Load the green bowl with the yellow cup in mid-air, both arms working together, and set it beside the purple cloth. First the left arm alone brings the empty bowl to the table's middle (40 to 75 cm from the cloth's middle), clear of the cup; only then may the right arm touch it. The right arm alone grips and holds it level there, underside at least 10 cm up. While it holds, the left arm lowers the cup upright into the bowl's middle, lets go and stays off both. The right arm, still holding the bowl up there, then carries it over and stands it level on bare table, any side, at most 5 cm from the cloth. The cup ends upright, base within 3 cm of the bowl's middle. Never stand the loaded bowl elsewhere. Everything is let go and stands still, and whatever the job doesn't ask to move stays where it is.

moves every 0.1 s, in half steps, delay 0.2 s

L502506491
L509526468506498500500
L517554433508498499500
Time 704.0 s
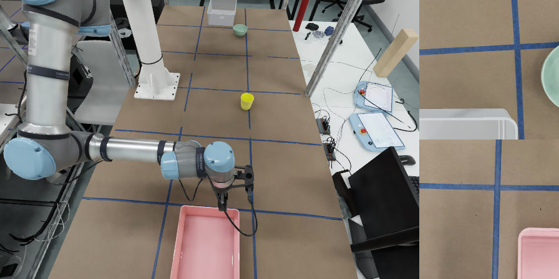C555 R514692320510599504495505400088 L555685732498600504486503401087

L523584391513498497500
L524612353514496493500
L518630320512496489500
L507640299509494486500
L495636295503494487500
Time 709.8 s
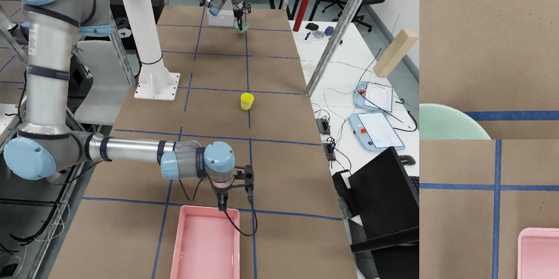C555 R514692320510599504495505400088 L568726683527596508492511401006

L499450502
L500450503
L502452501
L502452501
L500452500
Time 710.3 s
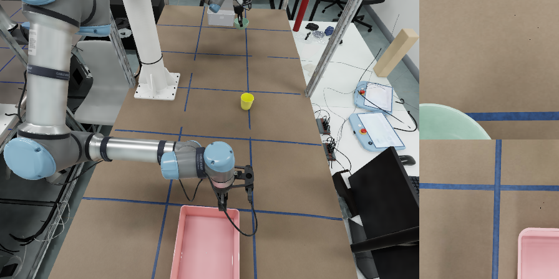C555 R514692320510599504495505400088 L568720683527596508492511401006

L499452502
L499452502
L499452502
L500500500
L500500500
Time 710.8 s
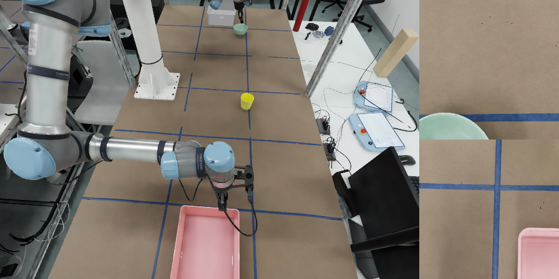C555 R514692320510599504495505400088 L568713683527596508492511401000

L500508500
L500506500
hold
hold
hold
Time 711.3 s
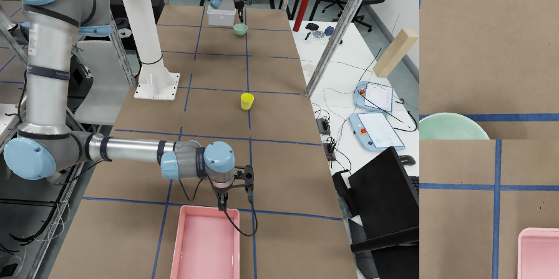C555 R514692320510599504495505400088 L568713683527596508492511401000

L499510502500500500540
L497522503500500500540
L498532506500500500540
L496540507500500500540
L496544507500500500528
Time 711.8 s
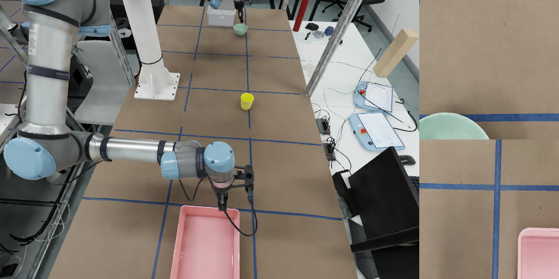C555 R514692320510599504495505400088 L568714683527596508492511401014

L495548509500500500513
L496548507
L496548507
L498548509
L499548507
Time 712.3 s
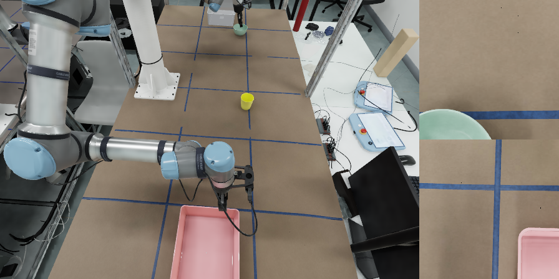C555 R514692320510599504495505400088 L567720684527596508492511401042

L502548507
L502550507
L505550507500500500495
L506548505500500500495
L509546505500500500492
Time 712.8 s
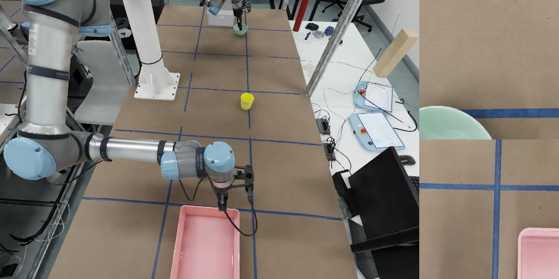C555 R514692320510599504495505400088 L567728685527596508492511401041

L509544505500500500492
L506534502500500500463
L504522501500500500463
L503514500500500500466
L502506501500500500467
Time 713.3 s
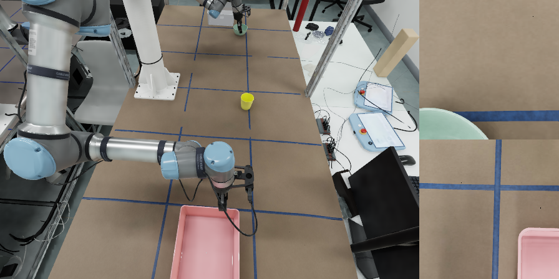C555 R514692320510599504495505400088 L568735686527596508492511401033

L500504500500500500480
L500502500500500500493
L500502500500500500494
L499500502500500500495
hold
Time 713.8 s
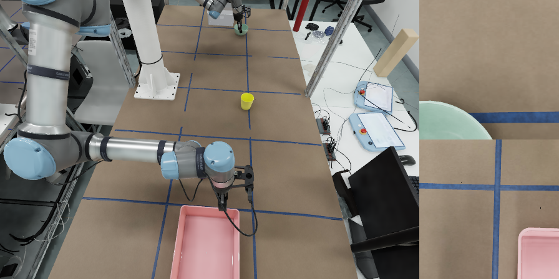C555 R514692320510599504495505400088 L569735686527596508492511401005

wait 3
L499490502
L499480502
L500468500
L502460501
L502454501
L502452501
L500452500
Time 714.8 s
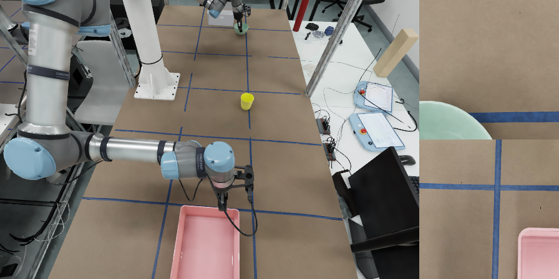C555 R514692320510599504495505400088 L569732686527596508492511401005

L500452500
L499452502
L500452503
L500450503
L500450503
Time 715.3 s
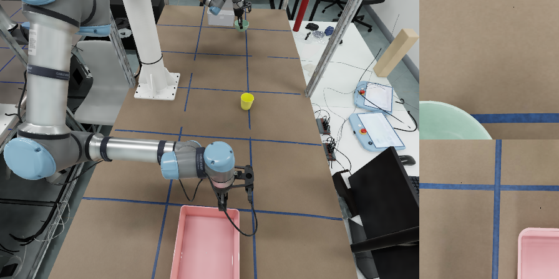C555 R514692320510599504495505400088 L568726686527596508492511401005

L502450501
L500450500
L500452500
L500452500
L500452503
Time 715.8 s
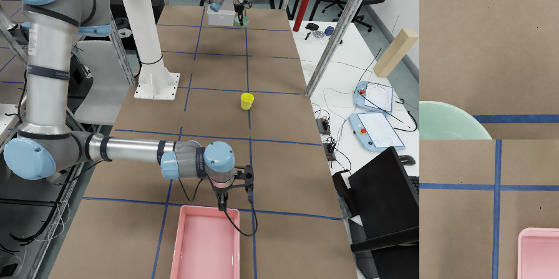C555 R514692320510599504495505400088 L569719686527596508492511401005

L500450503
L500450503
L500450503
L500450500
L500452500
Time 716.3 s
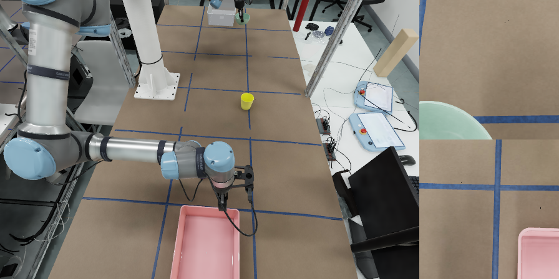C555 R514692320510599504495505400088 L569712686527596508492511401005

L500462500
L499474502
L500484503
L500490503
L500494503
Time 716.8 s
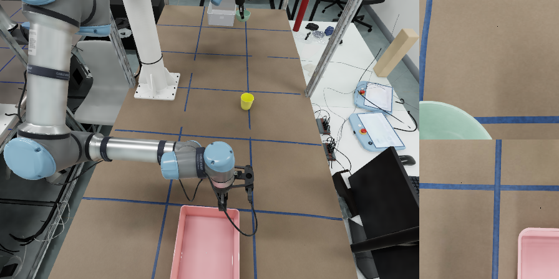C555 R514692320510599504495505400088 L569706686527596508492511401005

L500494500
L500496500
hold
hold
hold
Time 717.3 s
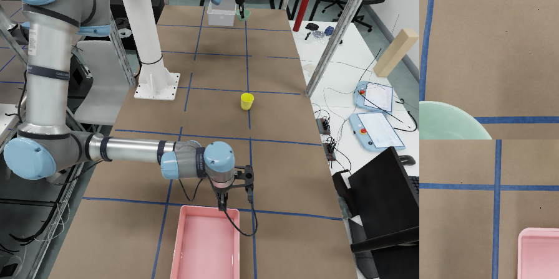C555 R514692320510599504495505400088 L569705686527596508492511401005

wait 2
L504506480502506501495
L513520422503522503495
L519542331506546505495
L517568222510574506495
L512560252509564505495
L486576168510584506495
L482558242506564505494
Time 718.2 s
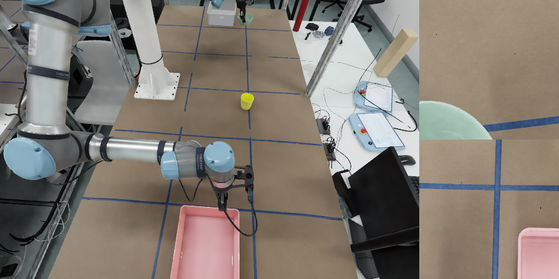C555 R514692320510599504495505400088 L571709669527596506476513404005

L444572153506584505495
L448556229505566504495
L455542295503550503495
L413548218500568503494
L425536278500552503495
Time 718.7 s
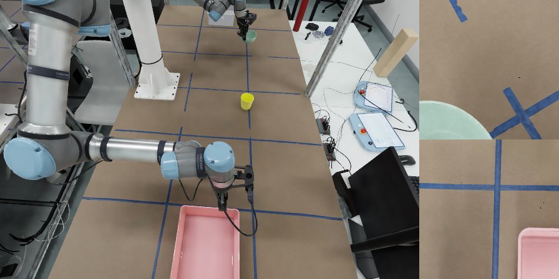C555 R514692320510599504495505400088 L567719625525597500441515420005

L363544171497578503495
L385532236497562503494
L407524299497546503494
L357518241496560502494
L385514301496546502495
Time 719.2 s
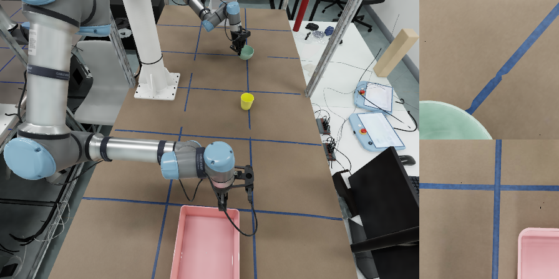C555 R514692320510599504495505400088 L552725583522597491417514446005

L323506229493564502495
L356502288494550500495
L318494259492560501495
L359492319494544500495
L348486317492546501495
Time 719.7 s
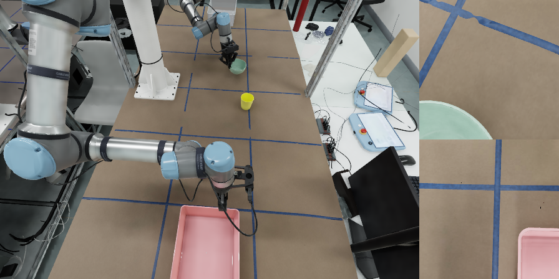C555 R514692320510599504495505400088 L532726549518597482405512470005

L369484351492538501495
L403488392494528500495
L436492430497518500494
L462496461499510502495
L480500480
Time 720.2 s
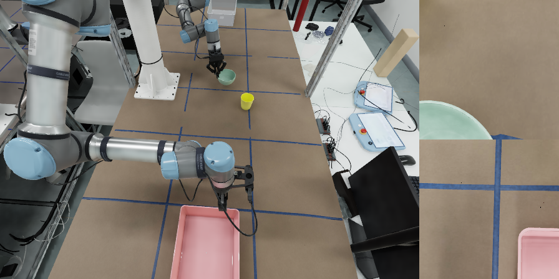C555 R514692320510599504495505400088 L514724528514596476401511488005

L491500489
L494502495
L495502496
hold
hold
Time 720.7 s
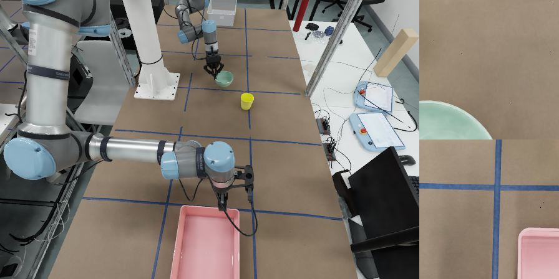C555 R514692320510599504495505400088 L510724524512596475401510491005

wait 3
L502508501
L502518501
L502528501
L502536501
L502542501
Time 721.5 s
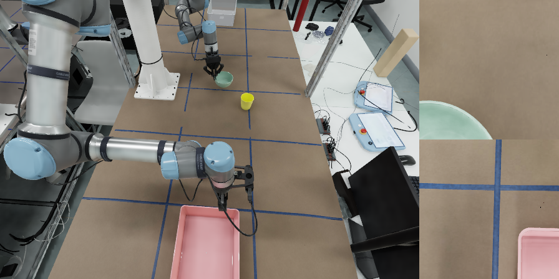C555 R514692320510599504495505400088 L510725524512596475401510491005

L500544503
L500540503
L500534503
L500528503
L502524501
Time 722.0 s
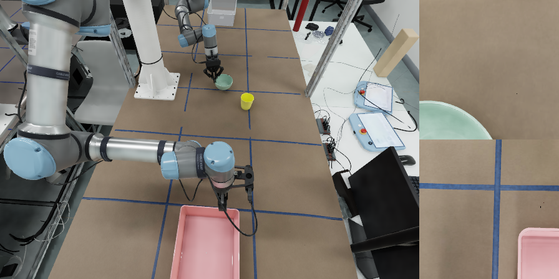C555 R514692320510599504495505400088 L510731524512596475401510491005

L500516500498500499521
L500512500498500499521
L500506500498500499521
L500504503500500500521
L500502503500500500509
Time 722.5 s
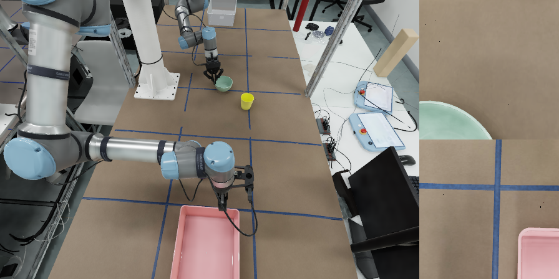C555 R514692320510599504495505400088 L510734524512596475401510491016

hold
hold
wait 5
L500488500500500500506
L499478502500500500506
L498468506501500498512
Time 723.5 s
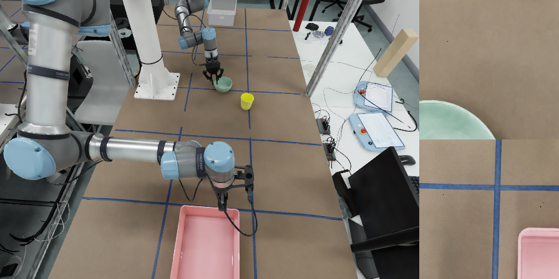C555 R514692320510599504495505400088 L510734524512596475401510491025

L498462509501500498512
L498458509501500498519
L499454507500500500519
L502454504500498500531
L504454501500496500531
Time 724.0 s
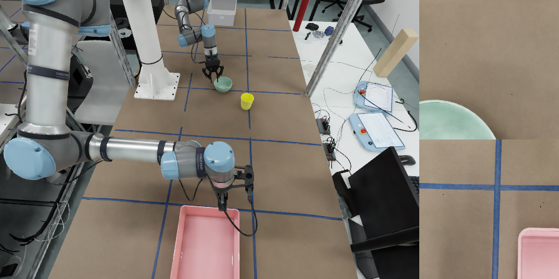C555 R514692320510599504495505400088 L510729525513596475401511491038

L508456496493486499539
L512458492487474497536
L512466492487476497523
L509478495488482498518
L504486495493490499505
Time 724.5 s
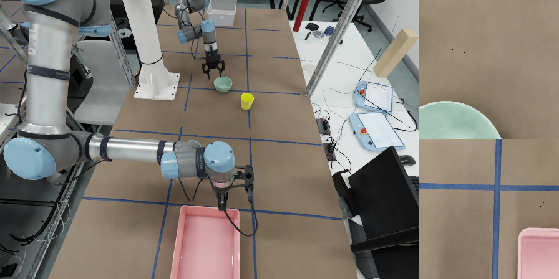C555 R514692320510599504495505400088 L511723525515595473402511484082

L500494497497494500500
L500496497
hold
hold
hold
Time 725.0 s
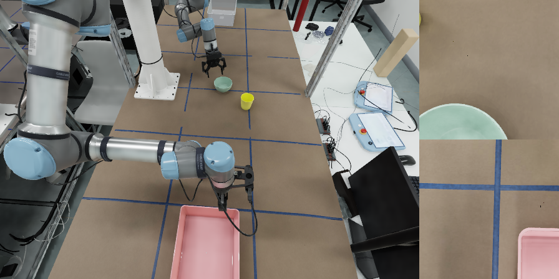C555 R514692320510599504495505400088 L511721524516594471403511479087

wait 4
L512502492497496500500
L540506468491484498500
L582510433484466494500
L630510401474448494500
L669504373465432492500
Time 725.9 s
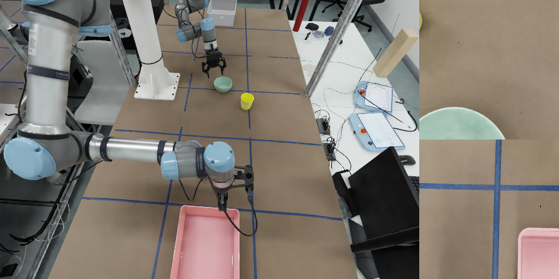C555 R514692320510599504495505400088 L512721523517594471403510477087

L694494359460424492500
L698484361455422494500
L682478376457428495500
L645476405464444496500
L600482440476462498500
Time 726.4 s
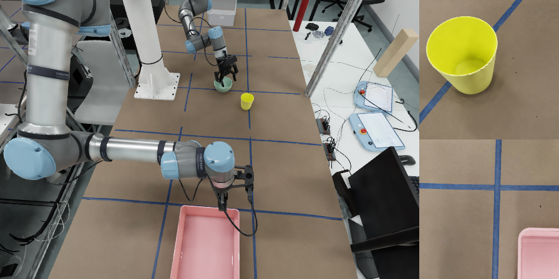C555 R514692320510599504495505400088 L538721502533587462419506442087

L561488465486478498500
L534494484493488499500
L518496494496494499500
L511498499
L507498501
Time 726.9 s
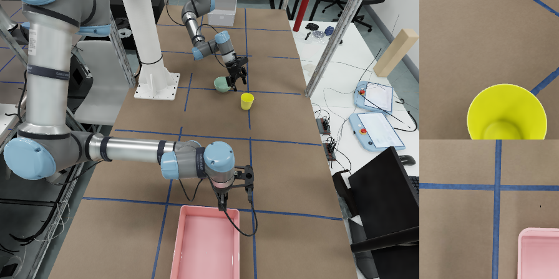C555 R514692320510599504495505400088 L550719495540582460429500430087

L506500502
L504500501
hold
hold
hold
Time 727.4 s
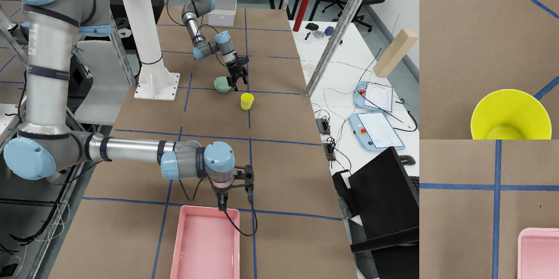C555 R514692320510599504495505400088 L551719494541582459430500429087

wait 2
L495506493
L493512484
L494518476
L496524471
L503528469
L509530471
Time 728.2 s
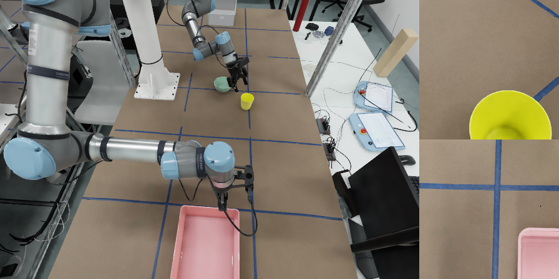C555 R514692320510599504495505400088 L551720493541582459430500429087

L514530470
L517530473
L520528473
L523526472
L526524472
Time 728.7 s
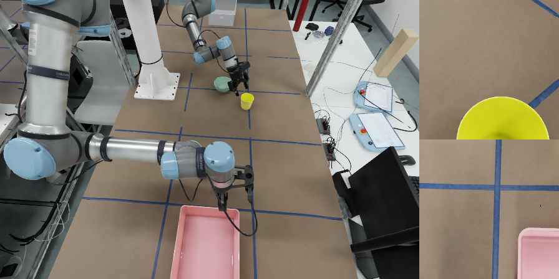C555 R514692320510599504495505400088 L553725489541582459430500429087

L529522472
L529520469
L530518470
L530514470
L529512472
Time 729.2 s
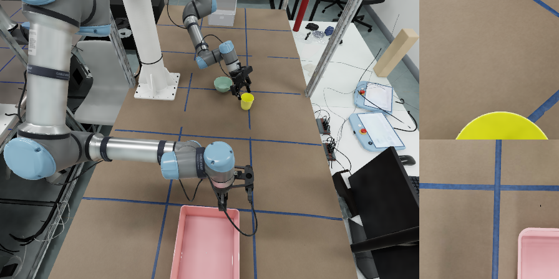C555 R514692320510599504495505400088 L557728484541582459430500429087

L521508478500500500460
L514504486500500500460
L508502491500500500460
L504500495
L503502497500500500460
